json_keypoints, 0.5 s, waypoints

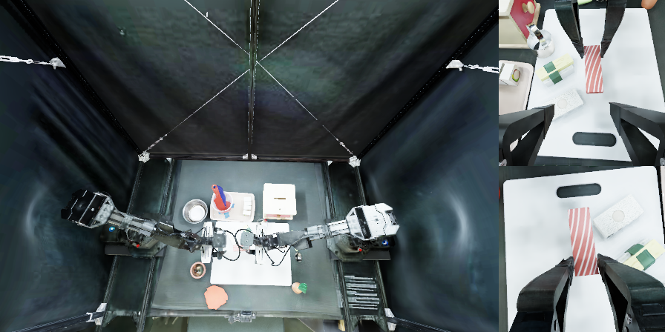R -55 1 100, -4 59 -80, 100 -4 -8, 24. L -45 99 139, 6 -64 -76, -100 -3 -5, 56. Camera -168 8 1127, 44 -1 -90, 2 -100 2
{"right": {"points": [-50.1, -70.1, 196.8, -76.9, 2.1, 102.2, -33.5, 0.4, 98.7]}, "left": {"points": [-51.4, 176.2, 230.4, -82.3, 97.8, 136.9, -6.7, 100.2, 140.5]}}

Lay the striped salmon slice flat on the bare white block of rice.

{"right": {"points": [-68.7, -28.7, 199.5, -62.9, 26.9, 92.9, -44.2, 19.6, 92.0]}, "left": {"points": [-25.8, 267.1, 235.5, -69.8, 195.0, 142.2, 5.6, 187.4, 143.3]}}
